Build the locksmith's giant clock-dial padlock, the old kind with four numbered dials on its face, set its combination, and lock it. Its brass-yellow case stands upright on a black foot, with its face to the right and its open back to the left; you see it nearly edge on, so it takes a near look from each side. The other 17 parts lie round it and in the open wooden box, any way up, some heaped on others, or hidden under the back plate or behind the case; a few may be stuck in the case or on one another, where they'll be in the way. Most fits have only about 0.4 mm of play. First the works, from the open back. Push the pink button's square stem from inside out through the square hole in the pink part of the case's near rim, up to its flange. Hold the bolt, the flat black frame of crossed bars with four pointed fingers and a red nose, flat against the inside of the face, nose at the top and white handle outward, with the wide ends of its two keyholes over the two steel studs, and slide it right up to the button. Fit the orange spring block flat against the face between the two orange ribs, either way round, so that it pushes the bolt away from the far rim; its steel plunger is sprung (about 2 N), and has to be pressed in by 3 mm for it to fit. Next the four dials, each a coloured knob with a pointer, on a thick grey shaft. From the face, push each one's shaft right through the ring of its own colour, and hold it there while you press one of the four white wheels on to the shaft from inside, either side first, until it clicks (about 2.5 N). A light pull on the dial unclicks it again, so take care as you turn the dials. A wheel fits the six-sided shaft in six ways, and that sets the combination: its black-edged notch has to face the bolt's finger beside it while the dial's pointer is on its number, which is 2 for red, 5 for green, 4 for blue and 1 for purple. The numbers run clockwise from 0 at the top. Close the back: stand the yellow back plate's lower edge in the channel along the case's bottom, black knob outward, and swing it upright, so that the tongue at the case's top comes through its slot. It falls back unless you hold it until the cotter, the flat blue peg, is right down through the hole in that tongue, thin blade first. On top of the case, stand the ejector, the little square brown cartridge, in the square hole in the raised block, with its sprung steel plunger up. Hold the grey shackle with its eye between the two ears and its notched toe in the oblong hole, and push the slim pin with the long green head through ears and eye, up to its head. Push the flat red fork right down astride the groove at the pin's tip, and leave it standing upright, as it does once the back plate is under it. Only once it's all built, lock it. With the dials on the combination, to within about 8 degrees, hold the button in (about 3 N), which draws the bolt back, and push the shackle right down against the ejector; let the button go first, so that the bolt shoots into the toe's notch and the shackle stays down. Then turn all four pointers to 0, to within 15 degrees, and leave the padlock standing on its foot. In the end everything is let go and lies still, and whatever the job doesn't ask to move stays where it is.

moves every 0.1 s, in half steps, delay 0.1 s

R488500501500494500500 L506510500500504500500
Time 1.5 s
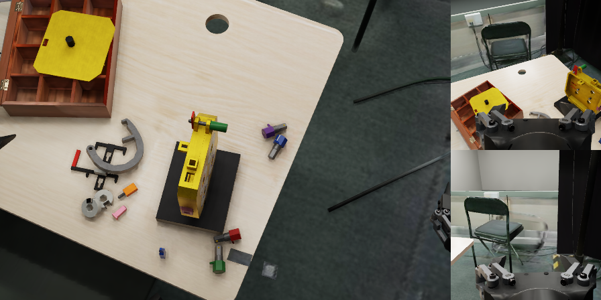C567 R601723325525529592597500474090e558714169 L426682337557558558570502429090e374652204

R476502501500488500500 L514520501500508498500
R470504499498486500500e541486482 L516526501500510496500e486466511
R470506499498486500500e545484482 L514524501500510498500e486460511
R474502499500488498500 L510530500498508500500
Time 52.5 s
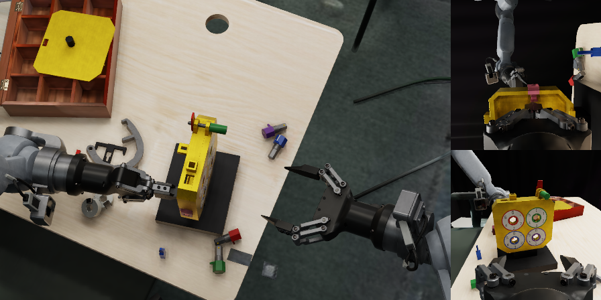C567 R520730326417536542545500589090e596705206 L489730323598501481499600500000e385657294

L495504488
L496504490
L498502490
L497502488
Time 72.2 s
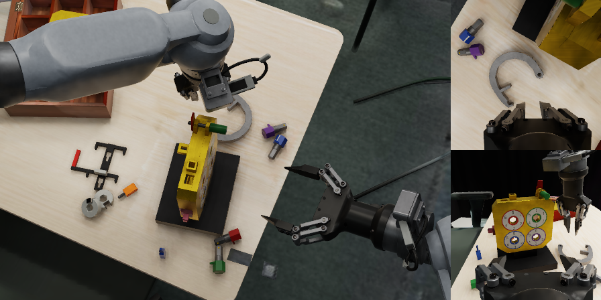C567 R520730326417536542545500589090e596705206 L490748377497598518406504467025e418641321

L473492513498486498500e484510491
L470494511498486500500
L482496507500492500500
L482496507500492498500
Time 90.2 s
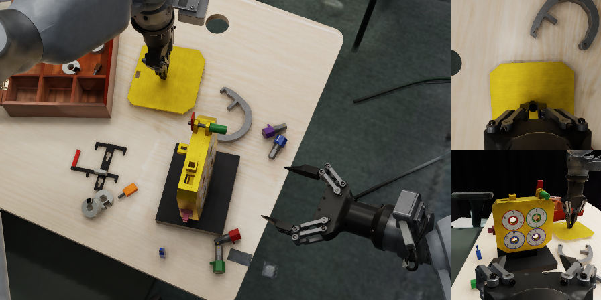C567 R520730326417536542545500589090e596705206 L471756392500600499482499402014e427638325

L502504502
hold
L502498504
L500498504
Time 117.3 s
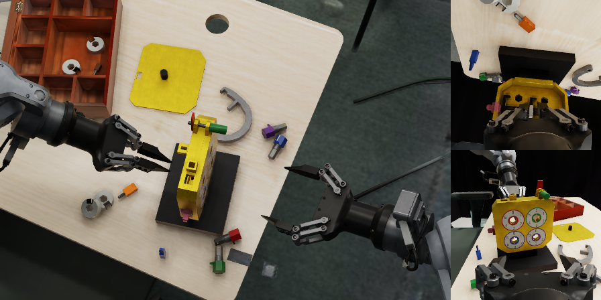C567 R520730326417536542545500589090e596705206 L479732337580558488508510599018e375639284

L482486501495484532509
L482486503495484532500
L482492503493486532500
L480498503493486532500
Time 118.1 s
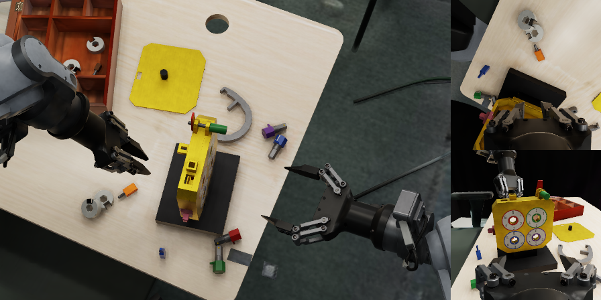C567 R520730326417536542545500589090e596705206 L469733337546589495477517596028e374635282

L488516505495488524500
L494508500497490520500
L484512503495486530500e566362581
L474514505494482542500e605322603
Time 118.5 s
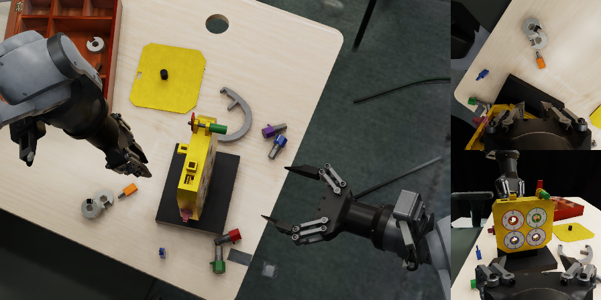C567 R520730326417536542545500589090e596705206 L470736336535593494470518594028e379631290

L448518512494476554500e637304612
L421520524495470562500e663302605
L407518532499470564500e672330586
L427508533504482544500e622394547
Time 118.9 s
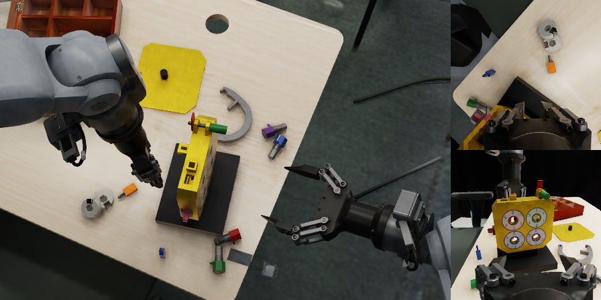C567 R520730326417536542545500589090e596705206 L470740334513599489456515588028e398610306

L465510514499490526500
L480516503495488524500
L490514504497490522500e598474532
L490512504497492520500e593476524
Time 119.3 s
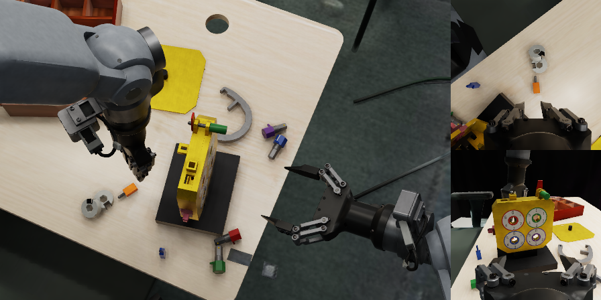C567 R520730326417536542545500589090e596705206 L464742337491599488444505583028e421597315

L484514503497492518500
L486514505499494516500
L488512503499494514500e577490511
L492508502498496510500e576486507
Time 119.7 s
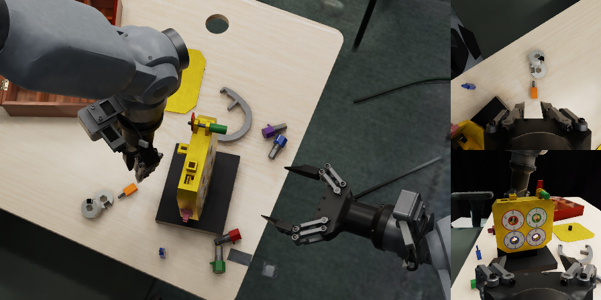C567 R520730326417536542545500589090e596705206 L462745336482597486440501580028e434595318

L490508504500498506500
L490510500
L494512498e542494500
L496510498e556490498
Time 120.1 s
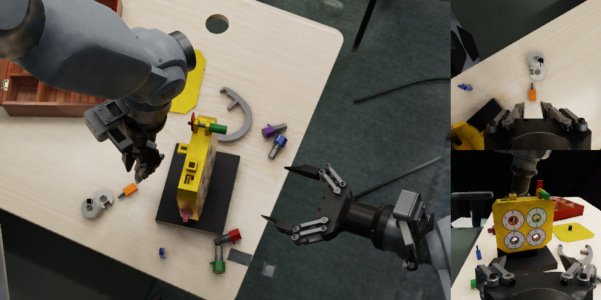C567 R520730326417536542545500589090e596705206 L461746336479597485439499579028e443593319

L490508502
L490508502
L496510500e538500498
L496510498e546498498
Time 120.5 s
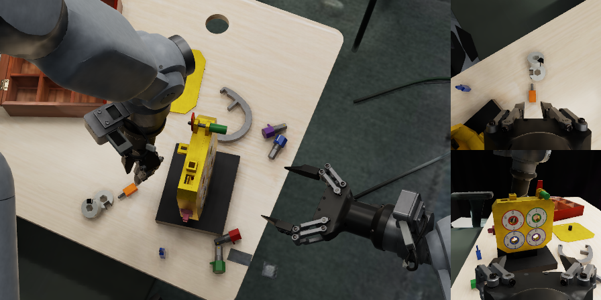C567 R520730326417536542545500589090e596705206 L461748336479597485439499579028e450592319

L492510500
L492508500
L498504500
hold
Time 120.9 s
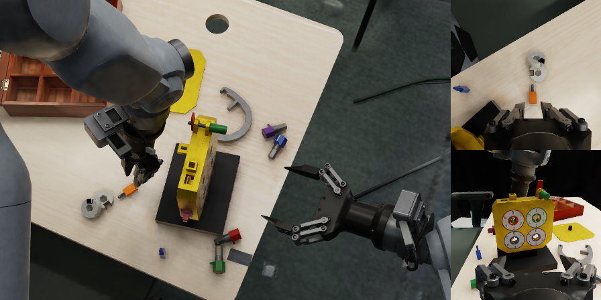C567 R520730326417536542545500589090e596705206 L460750336479597485439499580028e455592319

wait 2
L496508500
L496512498
L494514498
L494512498498500500500
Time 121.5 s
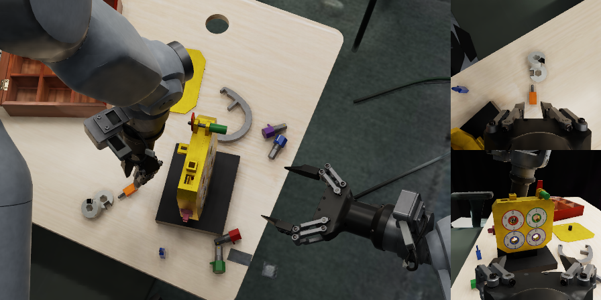C567 R520730326417536542545500589090e596705206 L460751336479597485439499580028e455593319

L494512500
L496512500e510508504
L498508498e510504502
L498506498
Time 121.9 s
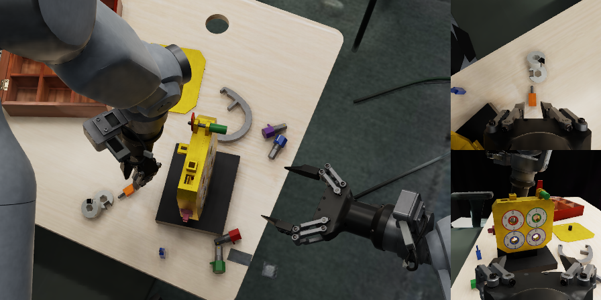C567 R520730326417536542545500589090e596705206 L459753336479596484440500580028e456595320

L498508498
L496510498
L496510500
L496510500
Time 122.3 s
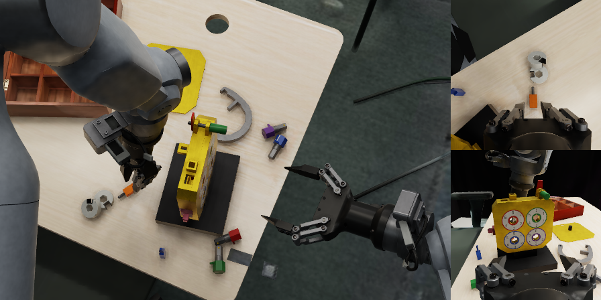C567 R520730326417536542545500589090e596705206 L459755335479596484440500580028e457596321

L496510500
L496510500
L498510500
L498508500
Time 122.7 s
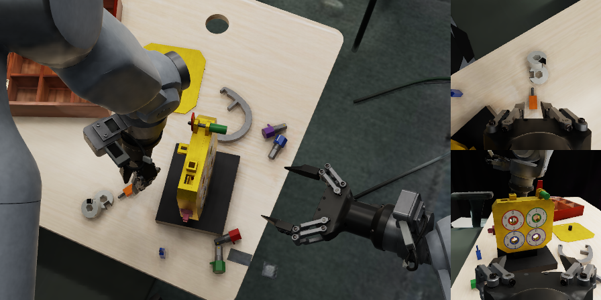C567 R520730326417536542545500589090e596705206 L458757335479596484440500580028e457598321

L498504500
hold
L500500500500500500471
L500500500500500500471
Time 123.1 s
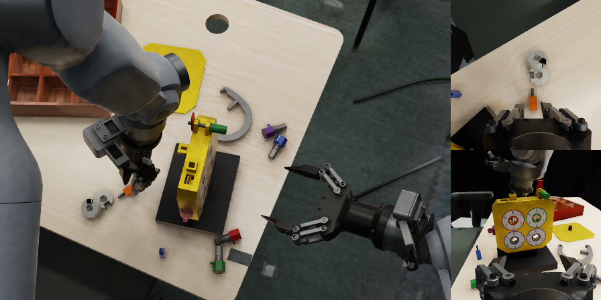C567 R520730326417536542545500589090e596705206 L458757335479596484439500580023e457598322

L500500500500500500482
L500500500500500500487
L500500500500500500487
L500500500500500500488
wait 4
L500480502
L500460502
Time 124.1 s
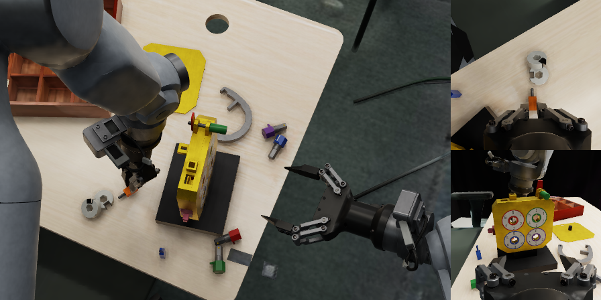C567 R520730326417536542545500589090e596705206 L458757335479596484439500580013e457598321

L504462502506488500490
L506476500508476500490
L504486498510468502490
L504488502512464501490
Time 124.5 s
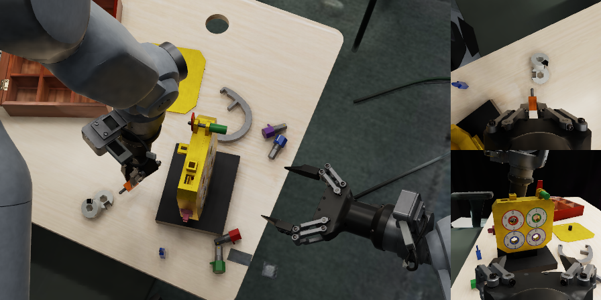C567 R520730326417536542545500589090e596705206 L459751336480597486430496572013e455593319

L506488502512464501490
L506488502510464502490
L506490502510464502490e474492497
L504490504510464504490e468496497
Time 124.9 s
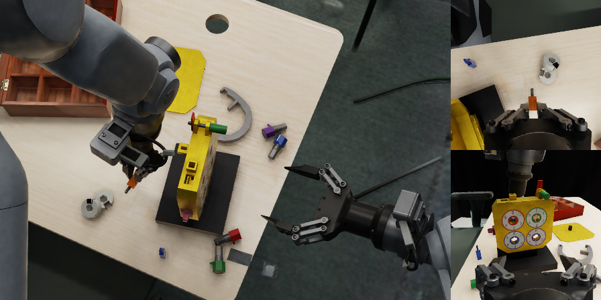C567 R520730326417536542545500589090e596705206 L460749336482598489414490550013e454590318

L512492499508462500490
L514490501506462498490
L508490502506462500490
L506492506506462500490e472498499
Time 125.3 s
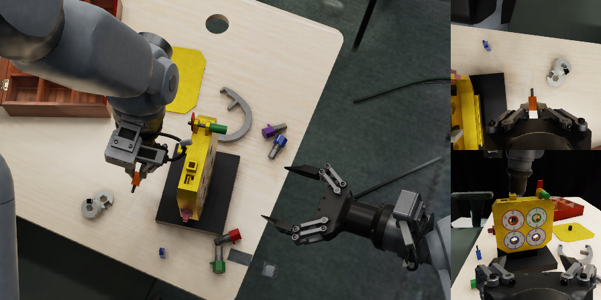C567 R520730326417536542545500589090e596705206 L462747337485598490403488523013e450589317

L508492504504462500490e464502500
L512492503502460498490
L514490507502462498490
L510490510502462498490
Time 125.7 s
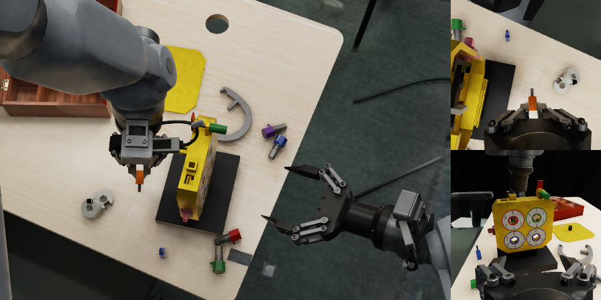C567 R520730326417536542545500589090e596705206 L464746337489599488401488491013e444589317

L510490510500462496490e464506500
L510492510500462496490e456508500
L512492509498460494490
L512492507496462494490
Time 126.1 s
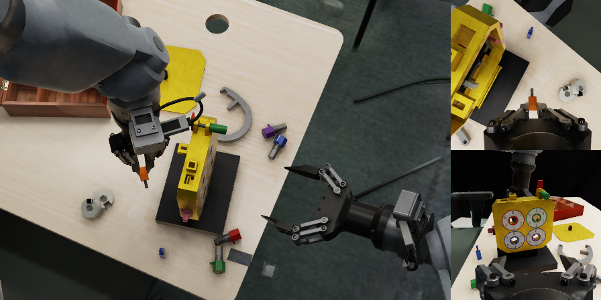C567 R520730326417536542545500589090e596705206 L466744337494599485406489467013e439590317

L508492510494462496490
L510492510494462496490
L510492510494462494490e460516500
L508494508492462492490e452518498
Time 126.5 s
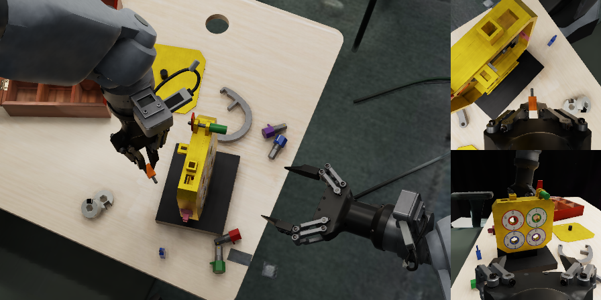C567 R520730326417536542545500589090e596705206 L468743338503598479419490443013e435591317

L510494506490462492490
L508494508488464493490
L508494508488464493490
L506494508488464493490
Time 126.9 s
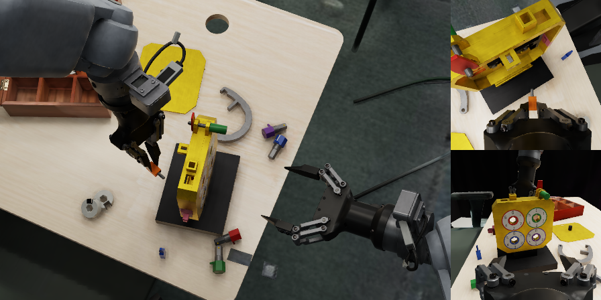C567 R520730326417536542545500589090e596705206 L471741339516595473439488422013e426596317

L508494506486466491490e456528498
L506496508484466491490e454534496
L508496508484464491490
L508494510484464491490
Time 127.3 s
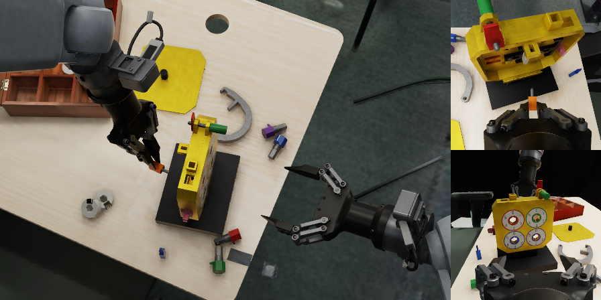C567 R520730326417536542545500589090e596705206 L473740339530590467459481411013e418601316

L506494508481466489490
L506496508481468489490
L504496506482468491490
L506496506480468491490
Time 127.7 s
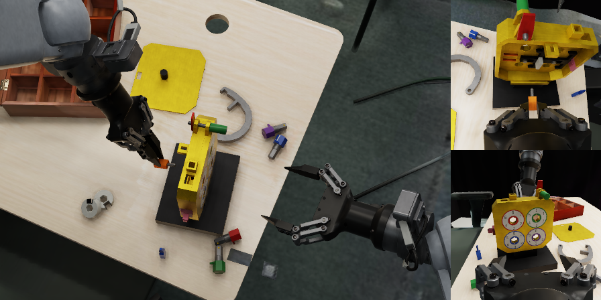C567 R520730326417536542545500589090e596705206 L475738340545582464479471407013e412607315

L506496506479468489490e464538492
L504496506479468489490e462540490
L506496506477468489490
L508496506477470489490
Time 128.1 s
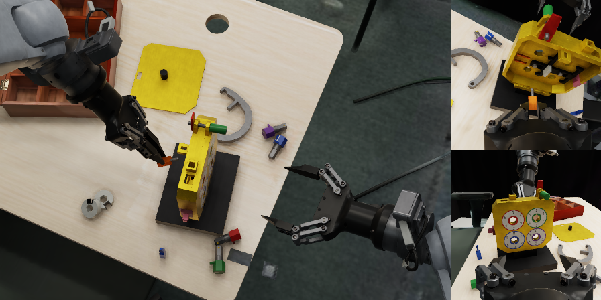C567 R520730326417536542545500589090e596705206 L476737340558573464495459409013e406613314

L506496506477472489490
L504498506477470487490
L504498506477470487490e473538489
L504498502475472489490
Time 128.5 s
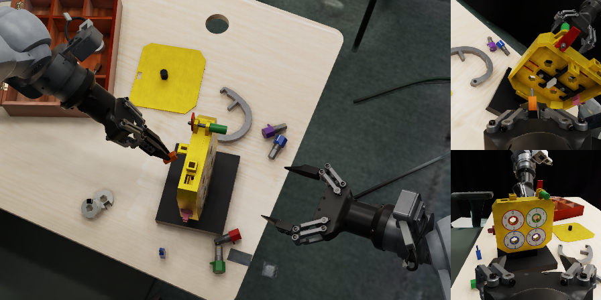C567 R520730326417536542545500589090e596705206 L478736341571561466509444418013e403619313

L508496504475474487490
L506496504475474487490
L502500504473472487490
L504498504473472487490
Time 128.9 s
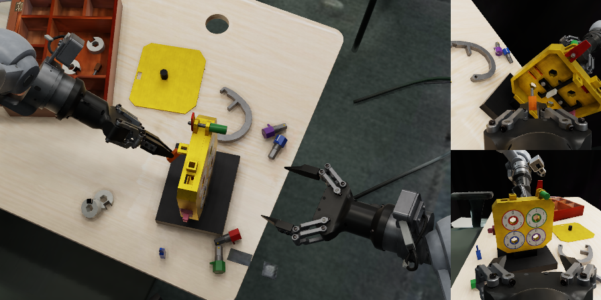C567 R520730326417536542545500589090e596705206 L480734342583548472518429432013e399625311

L504498502473476487490e483536489
L506498502473478485490e485538489
L506498504473476483490
L506498502471476485490
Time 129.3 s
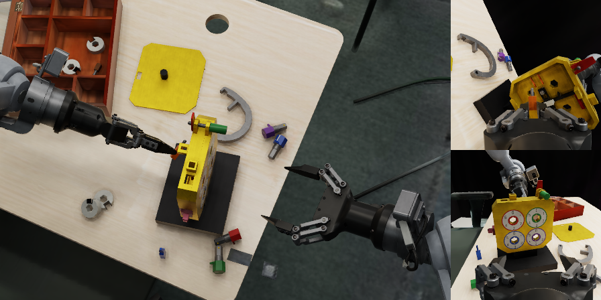C567 R520730326417536542545500589090e596705206 L482733343592534479520415451013e397632310

L504500500471476485490
L506498502471478483490
L504500500471480483490
L506502500471482483490e491540488
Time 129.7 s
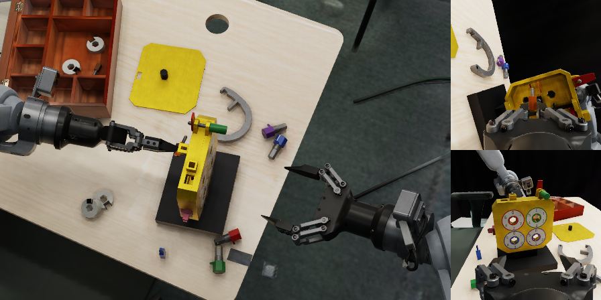C567 R520730326417536542545500589090e596705206 L483731344598519490516405473013e396638309

L508500498471482481490e489542486
L506498504471480481490
L510500500477486485490
L512500497486490491490
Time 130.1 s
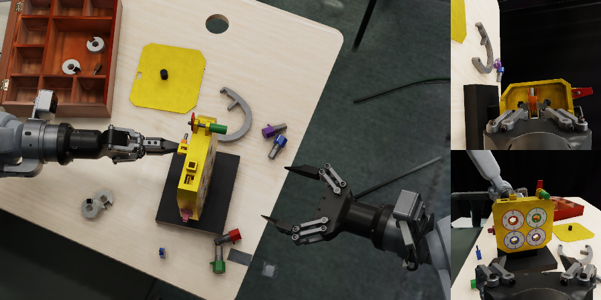C567 R520730326417536542545500589090e596705206 L484730345600505501505400494013e395644307

L512498499488492493490e492516490
L510500498490496494490e489514488
L510500498
L510502498
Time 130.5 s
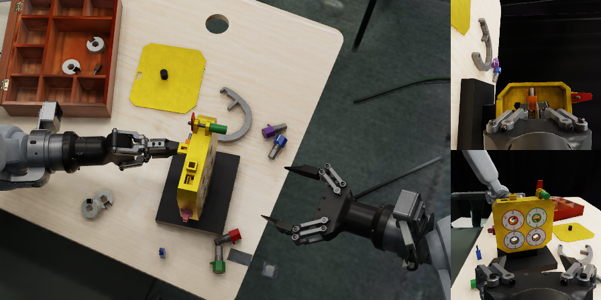C567 R520730326417536542545500589090e596705206 L487730345600500505500400502013e394647306

L512500497
L512500497
L514500497
L514500499e494506492
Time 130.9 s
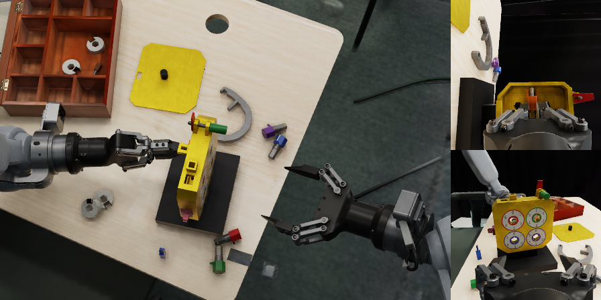C567 R520730326417536542545500589090e596705206 L488730345600500505500400502013e394648306

L514498499e492506490
L510498500
L512500495
L510502496
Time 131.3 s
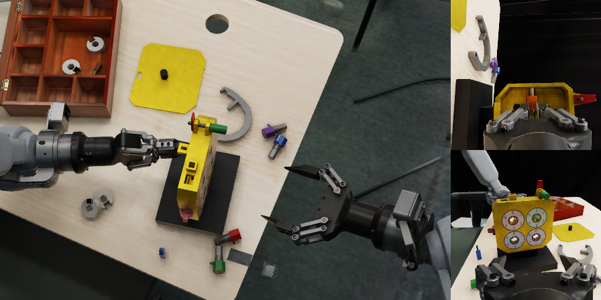C567 R520730326417536542545500589090e596705206 L490730345600500505500400502013e394649305

L506500498
L504500500
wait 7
L504500502502498500490
L506500504502498498490
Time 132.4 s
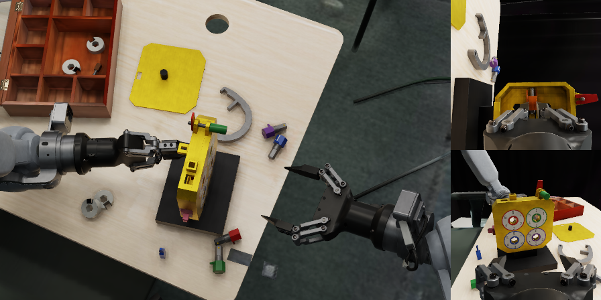C567 R520730326417536542545500589090e596705206 L491730344600500505500400502013e394649305

L504500502
L502502504
L502502508
L502500508
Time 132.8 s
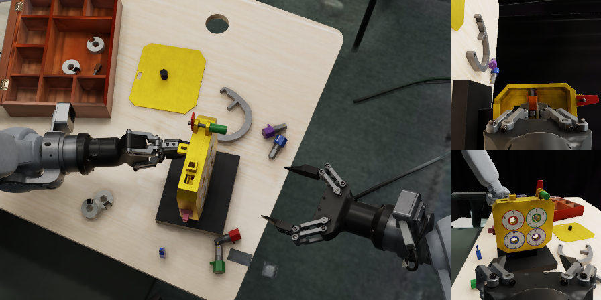C567 R520730326417536542545500589090e596705206 L492730345600500506500400501013e395649306

L502498504
Le494506494
Le494506492
L498500504
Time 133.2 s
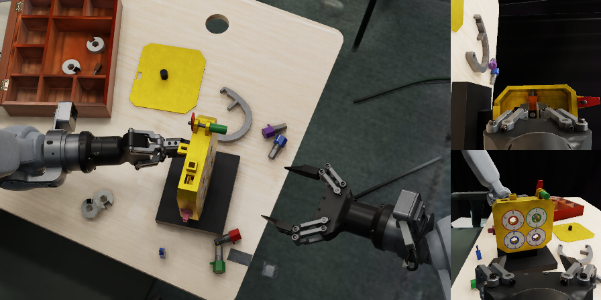C567 R520730326417536542545500589090e596705206 L493730345600499506499400501013e395650306

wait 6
L500498500
L502498500
L504500500
L506500500
L508498498
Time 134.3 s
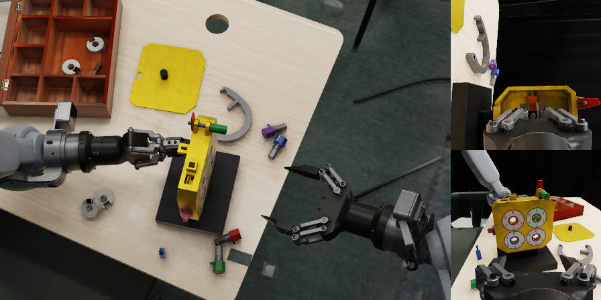C567 R520730326417536542545500589090e596705206 L493730346600499506499400501013e394650305

L508498498
L508498498
L508498498
L510498498
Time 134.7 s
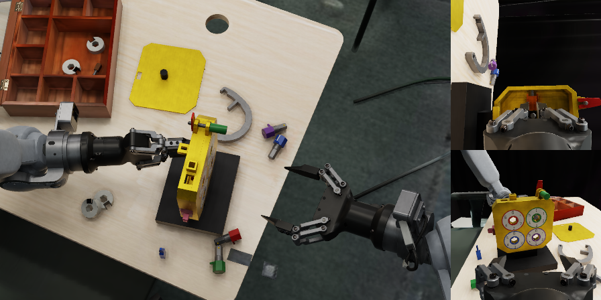C567 R520730326417536542545500589090e596705206 L494730345600500506499400501013e394650305

L508500498
L500500500
hold
hold
hold
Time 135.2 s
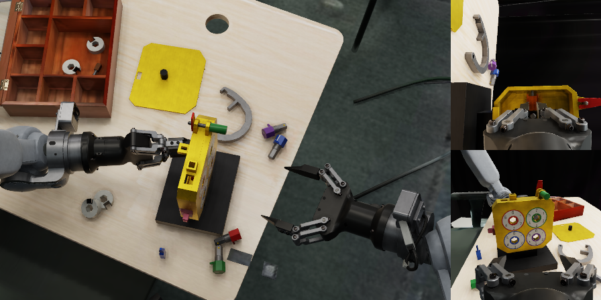C567 R520730326417536542545500589090e596705206 L494730346600499506499400501013e394650305

hold
L500500500500500500514
L500500500500500500509
L500500500500500500507
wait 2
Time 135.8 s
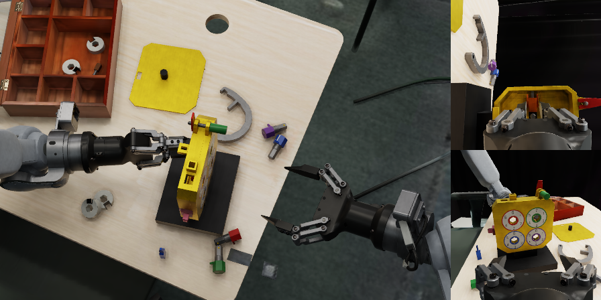C567 R520730326417536542545500589090e596705206 L494730346600499506499400501022e394650305

hold
L490500500
L478500503
L468502505
L476506503
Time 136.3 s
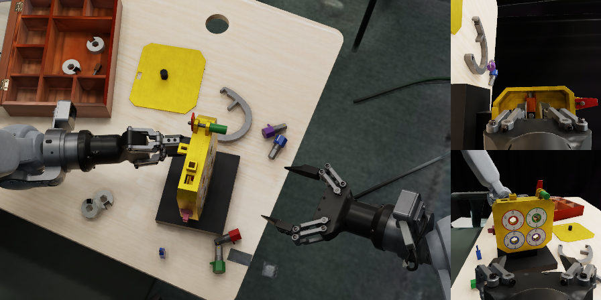C567 R520730326417536542545500589090e596705206 L491730346600499506499400501022e394650305

L478506495500498506500
L477506485501500512500
L479502487500500510500
L489500482498500510500e469482473
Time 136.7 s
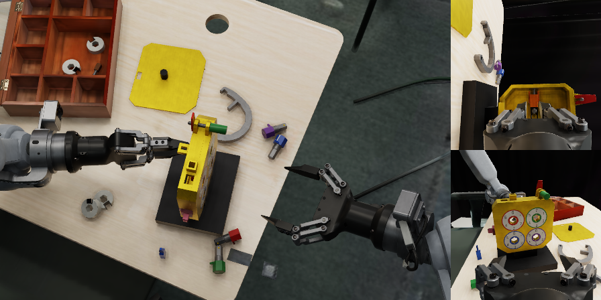C567 R520730326417536542545500589090e596705206 L486731345600504507504400500022e390647302

L491504474499500516500e460476466
L487500473501498516500
L491496470501498516500
L493498470501500518508
